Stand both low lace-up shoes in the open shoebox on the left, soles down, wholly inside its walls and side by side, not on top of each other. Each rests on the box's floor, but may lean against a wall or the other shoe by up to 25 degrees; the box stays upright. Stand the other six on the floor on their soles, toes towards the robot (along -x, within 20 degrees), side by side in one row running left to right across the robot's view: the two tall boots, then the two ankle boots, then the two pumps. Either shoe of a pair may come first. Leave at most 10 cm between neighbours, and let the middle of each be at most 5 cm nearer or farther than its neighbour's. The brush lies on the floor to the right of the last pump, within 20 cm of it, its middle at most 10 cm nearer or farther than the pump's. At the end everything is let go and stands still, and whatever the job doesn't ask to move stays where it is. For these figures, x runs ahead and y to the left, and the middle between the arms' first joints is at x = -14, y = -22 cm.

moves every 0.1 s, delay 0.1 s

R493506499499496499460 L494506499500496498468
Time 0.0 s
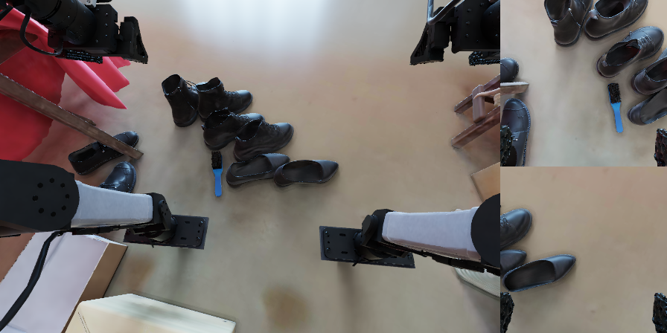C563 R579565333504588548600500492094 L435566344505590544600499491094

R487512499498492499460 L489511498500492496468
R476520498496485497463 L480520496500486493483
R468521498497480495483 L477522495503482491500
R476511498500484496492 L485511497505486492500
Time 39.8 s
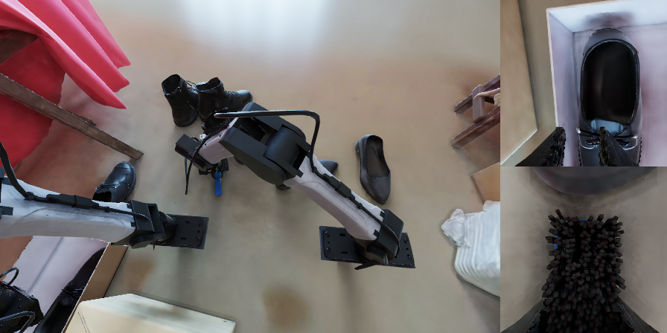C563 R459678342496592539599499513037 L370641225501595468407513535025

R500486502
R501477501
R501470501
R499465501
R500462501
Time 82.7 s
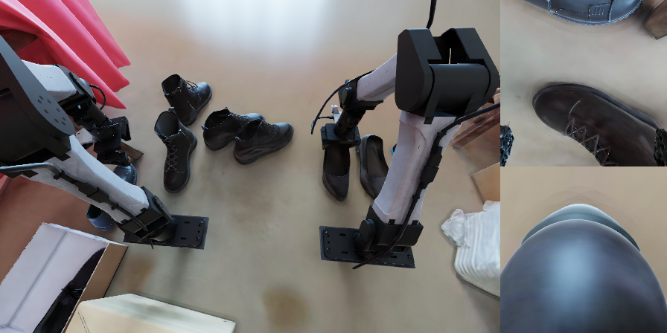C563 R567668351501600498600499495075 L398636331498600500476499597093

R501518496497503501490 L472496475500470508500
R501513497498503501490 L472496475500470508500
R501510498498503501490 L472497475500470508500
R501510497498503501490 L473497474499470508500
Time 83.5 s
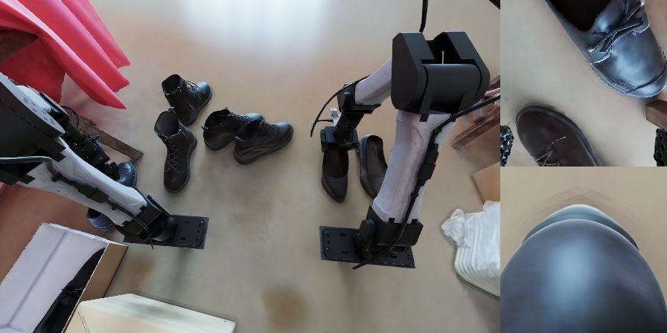C563 R568672351501600498600499493075 L386638317496600497427499569093

R498505496 L476505469496470505500
R498502497 L477507469495470504500
R498502497 L478507470495471503500
R498502497 L479506472495473503500
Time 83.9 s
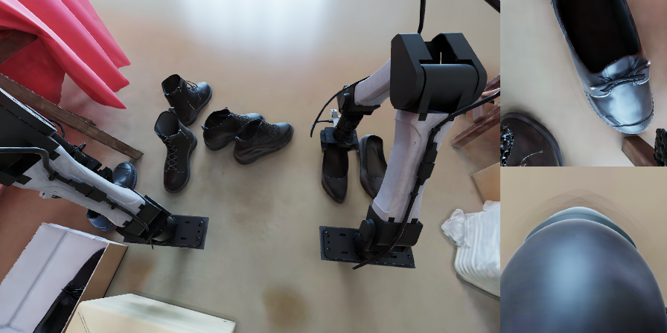C563 R568673351501600497600499492075 L380640309497600495411499545093

R498502497 L481502478495479504500
R498502497 L481500482495482505500
R498502497 L480498485496484506500
R498502497 L480498485496485506500
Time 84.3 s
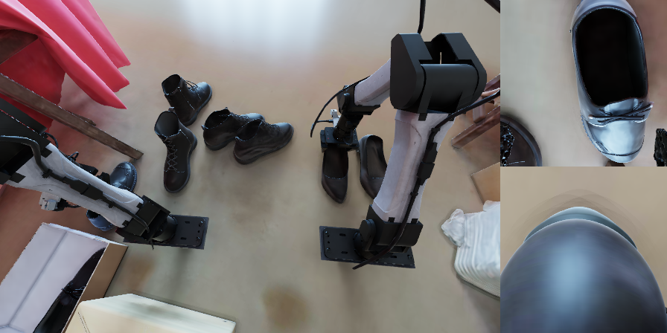C563 R568673351501600497600499492075 L378643304500600493404502527093

R498502497 L479496486496486506500
R498502497 L481495490496490505500
R498502497 L482496491496491505500
R498502497 L483497490496491505500
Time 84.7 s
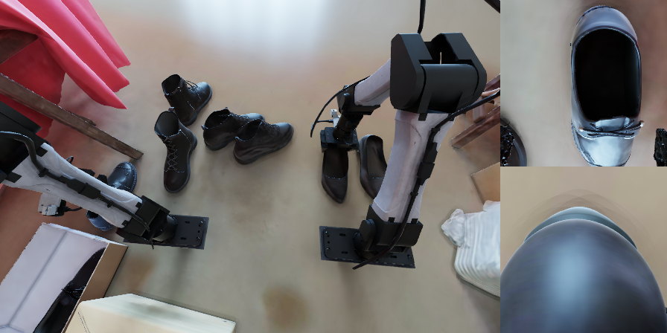C563 R568673351501600497600499492075 L376645301501600492401502516093

R498502497 L484498488496490505500
R498502497 L483498488496491505500
R498502497 L484496490496493505500
R498502497 L486495492496495505500
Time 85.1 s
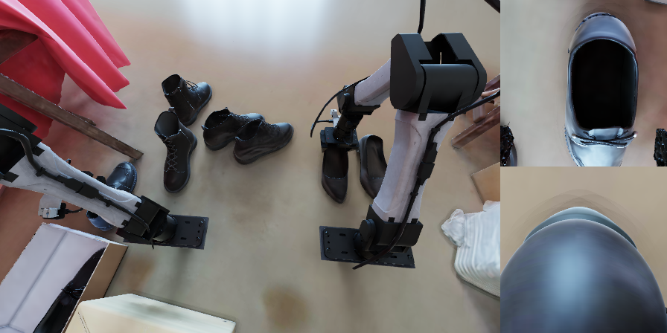C563 R568673351501600497600499492075 L375646300501600492400502509093

R498502497 L487493494496497505500
R498502497 L487493494496497505500
R498502497 L487493494496497505500
R498502497 L487493494496497505500
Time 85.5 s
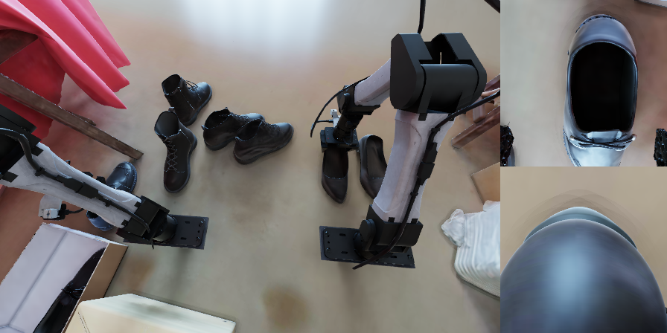C563 R568673351501600497600499492075 L374646299501600492400502508093

R498502497 L489494494496498504500
R498502497 L494496495497499502500
R498502497 L498499496
R498502497 L501500498
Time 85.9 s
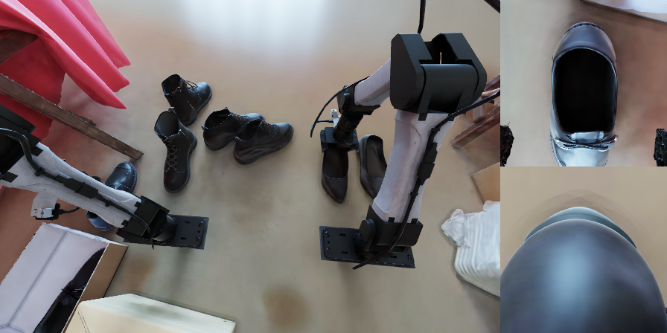C563 R568673351501600497600499492075 L371644298497599489400497506093

R498502497 L502500499
R498502497 L502500500
R498502497 L503500500
R498502497 L503500500
R498502497 L503500500
R498502497 L503500500
R498502497 L503500500
R498502497 L503500500
R498502497 L502500500
R498502497
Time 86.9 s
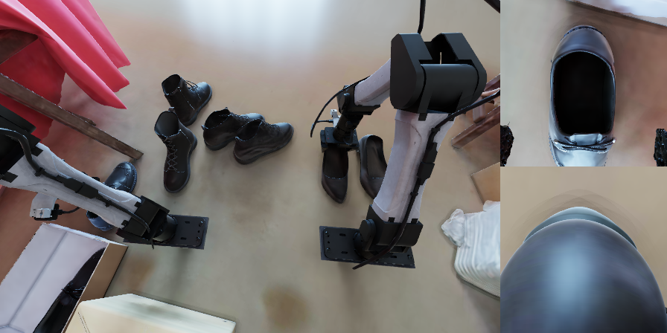C563 R568673351501600497600499492075 L371644298497599488400497506093

R498502497
R498502497
R498502497
R498502497
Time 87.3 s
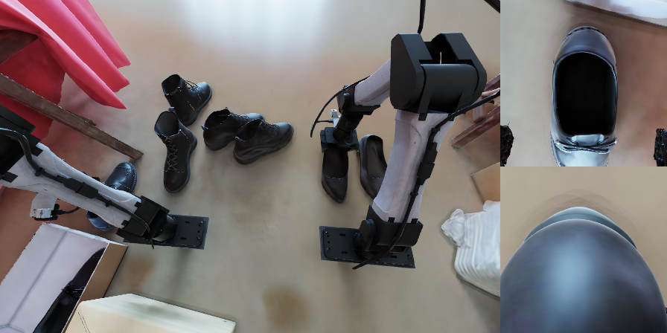C563 R568673351501600497600499492075 L371644298497599488400498506093

R498501497499500501520 L495512502501501502500
R498500498499501501520 L490523503502502505500
R498500498499501501518 L491532502502502505500
R498497500 L493536500502502504500
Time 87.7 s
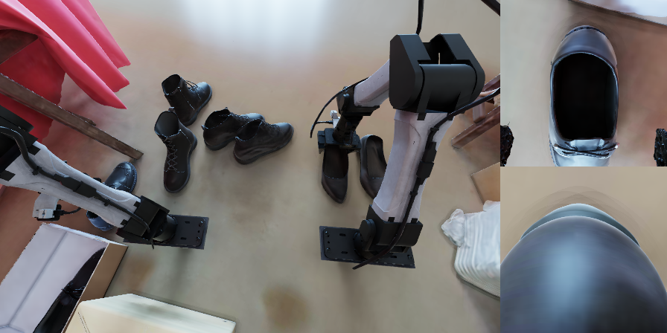C563 R568674350501600496600499491093 L371647298498599488400498506093

R498486503 L495534498501502503500
R498477503 L494531498502502504500
R499462503 L494528498502502505500
R499448506 L494527498502502505500
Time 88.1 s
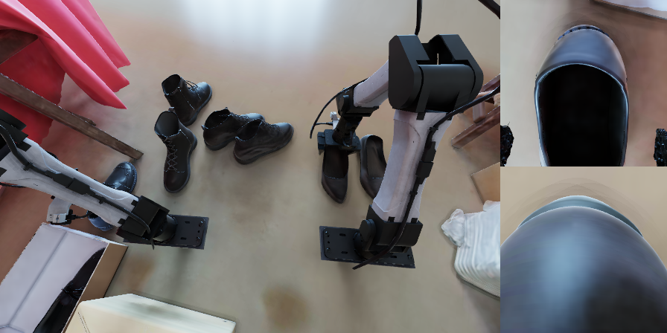C563 R568674349500600493600499490093 L371657297498599488400499506093

R499449510504499500500 L494520499502502504500
R500444512505499500500 L496519498501502504500
R500443508504499500500 L498521496501502503500
R499453503 L500518496
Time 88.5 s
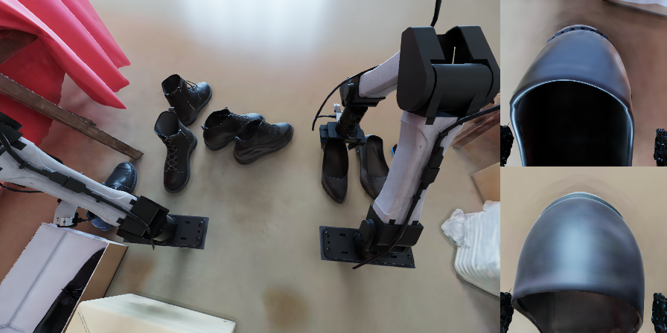C563 R568664350500600494600499490093 L370663297497599488400498506093

R500453504 L501518495
R500454503 L500516496500501502500
R500462503 L501516496
R500468504503499500500 L503516495500502501500
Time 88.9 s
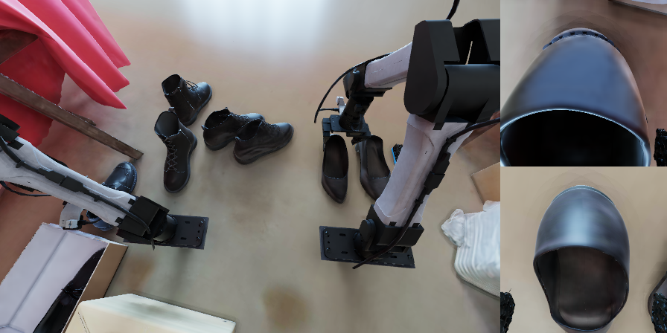C563 R568656350500600493600499490093 L370667296498599488400499506093

R500475504503499500500 L502511496
R500478504503499500500 L501508497
R500479505504499500500 L500506497
R500479507505499500500 L501505497
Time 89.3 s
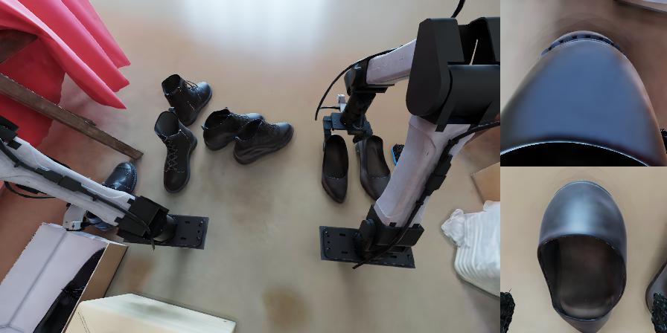C563 R568654349500600492600499490093 L371669296498599488400499507093

R500481507505499500500 L502505497500501501460
R500486506504499500500 L502505497500501501460
R500493503 L502504497500501501460
L501504498500501501460
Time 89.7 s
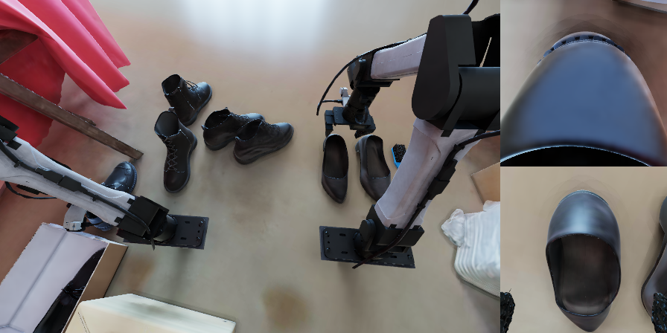C563 R568649351500600497600499490093 L371670295498599488400499507070

R500502498 L501504498500501501460
L501504498500501501460
L501496498
L501488498
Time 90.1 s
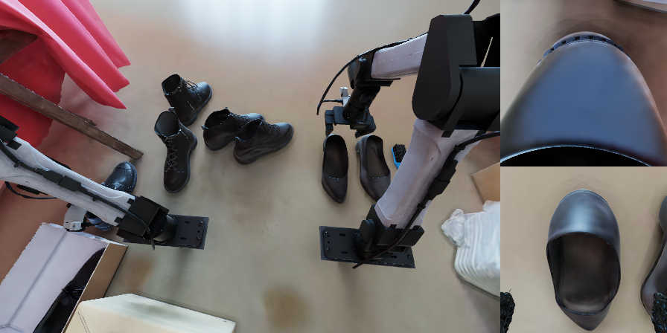C563 R568648351500600496600499491093 L371670295498599488400499507070

L501479498
L501473498
L501468498
L499468499
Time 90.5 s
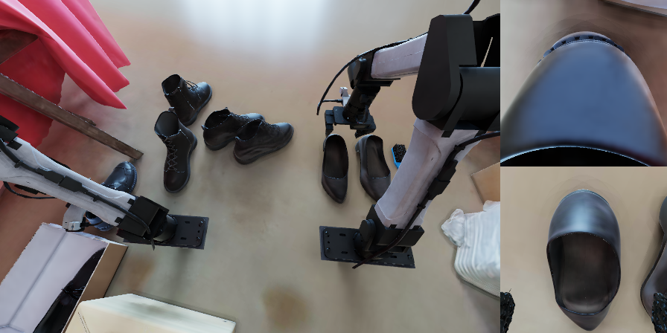C563 R567648351500600496600500491093 L371668295498599488400499507070

L500471499
L500475499
L499476500
L497476501
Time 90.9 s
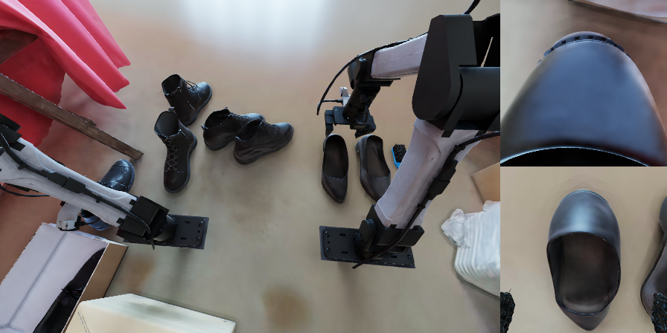C563 R568648351500600496600500491093 L372663295499599487400500507070

L496475501
L494474502
L493475503501500503490
L492478503501500503490
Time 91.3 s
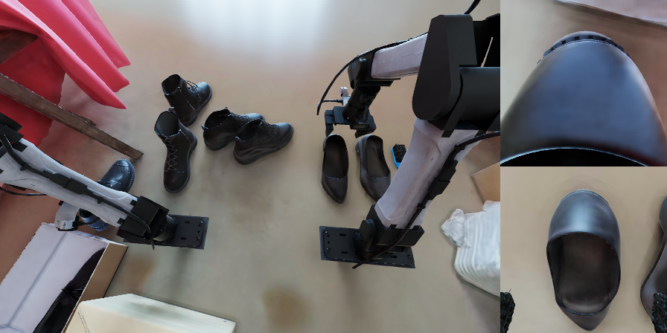C563 R568648351500600496600500491093 L373661294500599487400501508070

L491481503501500504490
L490481504502500504490
L489481504502500504490
L489482505502500504490
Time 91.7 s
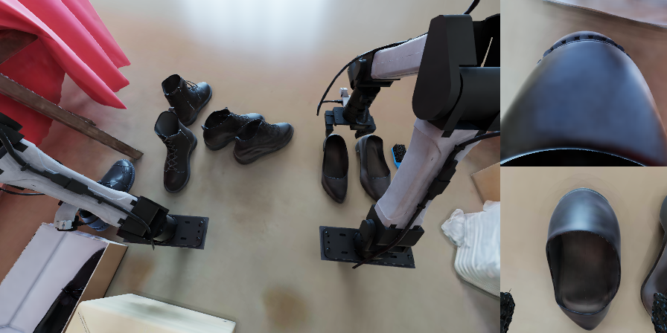C563 R568649351500600496600500491093 L374660294501599486400502508070

L490484505502500504490
L493490503501500503490
L499496501
hold
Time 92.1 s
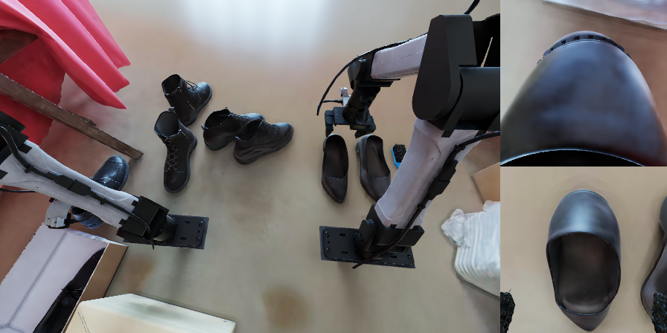C563 R568649351500600497600500491093 L371656295497599488400498508070

hold
hold
hold
hold
R494499501500495500460 L498490501500500499490
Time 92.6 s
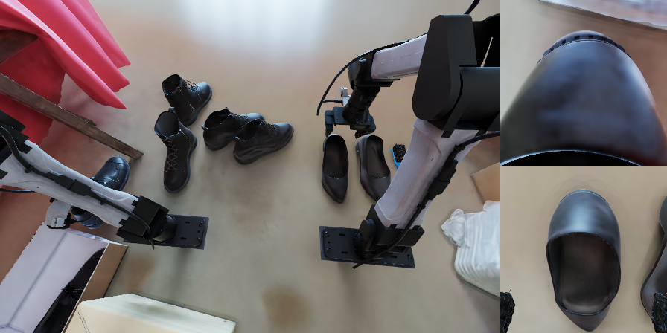C563 R568649351500600497600500491093 L371655295498599487400499508070

R489499502499491500460 L498478501499500498490
R482497503500485500471 L495464500497500496490
R476496504500481500491 L495456498496500495490
R474495505500480499495 L498458496495500494490
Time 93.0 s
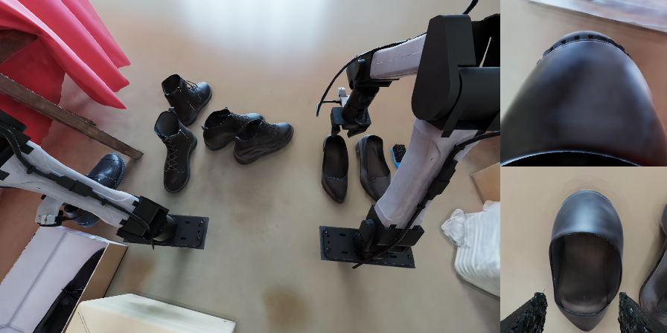C563 R566649351500600497600500497048 L369649295498599487400499508070

R473494506501480499500 L502460488493501492490
R474494507501480498500 L504462481491501491490
R475493508501480498500 L502462478491502491490
R475492509501479498500 L497465470491504494490
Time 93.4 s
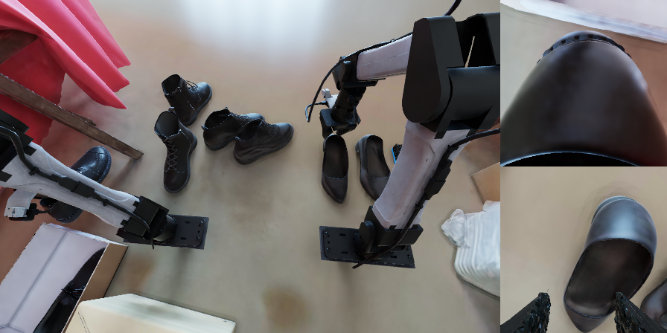C563 R558648351500600497599500516045 L365636295501598483400502508070

R476493508501479498500 L494468464491507497490
R477495505500480498500 L494472461491508498490
R477496503499479497500 L490477458492509500490
R476496504499479497500 L486481457493510502490
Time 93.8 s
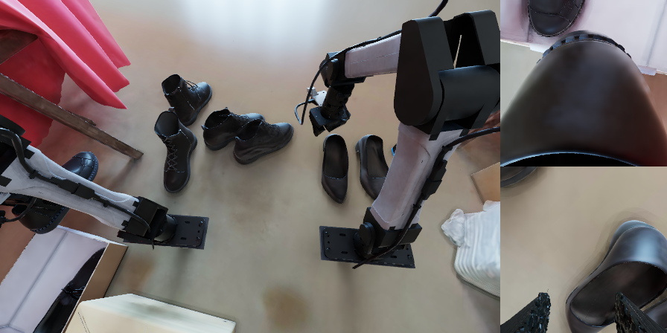C563 R550647354500600500594500535045 L361627285501597476401504511070

R477497504498479497500 L484485457494510503490
R477498503498479497500 L482489457494509504490
R478501500497479497500 L478491457495509506490
R478501499497479496500 L474493459496509508490
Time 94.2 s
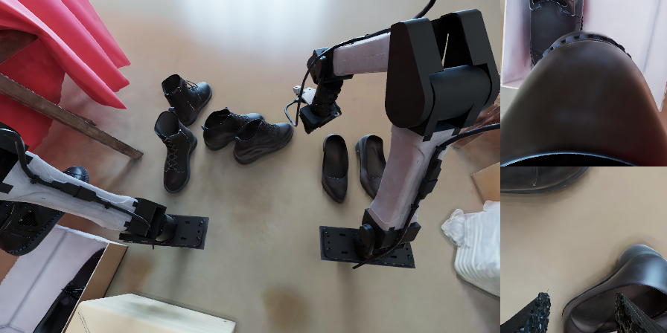C563 R543645355500600503585499552045 L359623272500596472401505516070

R477500500497479496500 L470495458496508509490
R477500501497479496500 L469496457496507509490
R477500501497479496500 L469497458496507509490
R478501500497479496500 L468498456496506509490
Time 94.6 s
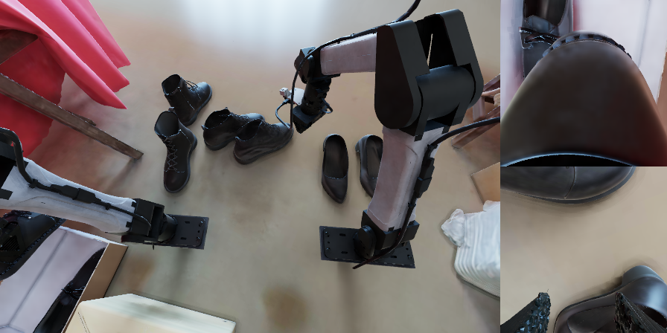C563 R535644356499600503574498568045 L355623259496596471402501519070

R478501499497479496500 L466499456495506509490
R478501499497479496500 L465501456495505509490
R478501500497478496500 L465505455495504508490
R477500500497478496500 L465509454496504507490
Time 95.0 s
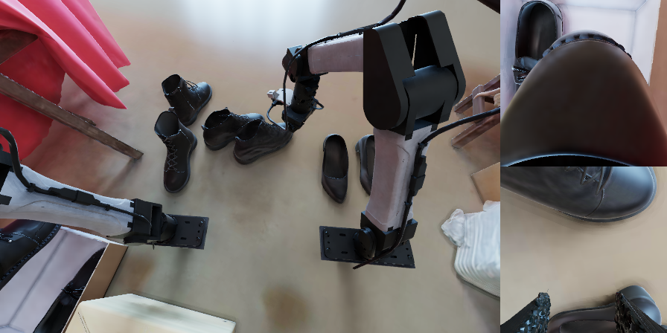C563 R528643357499600503559498580045 L350621246490595469402497521070

R478501499497479496500 L466510456496503506490
R475501499497476496500 L466509456496503507490
R471501499497473495500 L465509456497503507490
R468501499497471495500 L470508468497503506490
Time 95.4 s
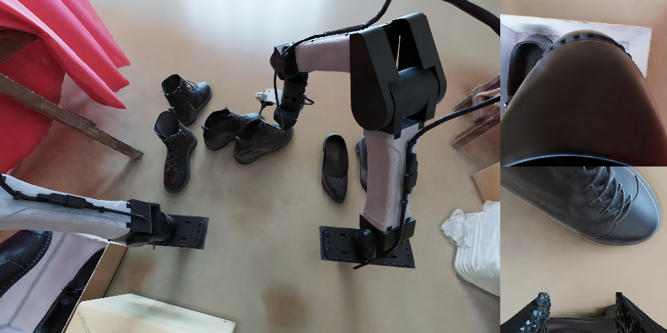C563 R521642359498600504542497591045 L345622233488594467402495521070

R467501498497470495500 L475507481498503506490
R469502497497469495500 L480506493499503505490
R470502497497469495500 L482506496499503505490
R470503497497469495500 L481506497499503505490
